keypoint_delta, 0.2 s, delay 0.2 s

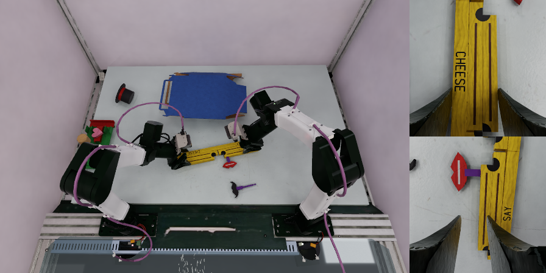R 122 857 432, -60 78 -15, -25 -2 97, 30. L -92 914 424, 83 53 17, 20 0 -98, 54. Camera 941, -2 87 49, 100 3 0

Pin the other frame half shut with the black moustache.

R456484427578541522583544514 L500500500492500540508500461
